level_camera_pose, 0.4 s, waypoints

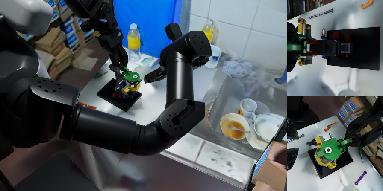R 20 841 801, -59 78 24, 75 40 54, 15. L -81 871 904, 31 92 -22, 59 0 81, 10. Camera 1068, 0 76 65, 100 0 0
R505710450441578524575540554015 L480718476531592478559500581010

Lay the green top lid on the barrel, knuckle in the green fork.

R505710450442578524575540553015 L479720476531592478558500581000
